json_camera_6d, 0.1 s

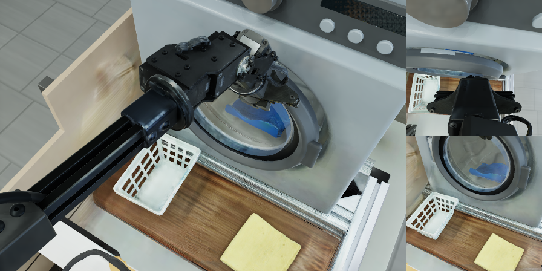R 73 -46 504, 33 13 94, 89 29 -35, 0. Camera 715, 0 -55 -84
{"arm": {"position": [0.073, -0.046, 0.504], "rotation": [0.317, -0.948, 0.018, 0.889, 0.290, -0.353], "gripper": 0.000}}

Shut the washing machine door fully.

{"arm": {"position": [0.076, -0.052, 0.507], "rotation": [0.306, -0.952, 0.017, 0.892, 0.280, -0.354], "gripper": 0.000}}
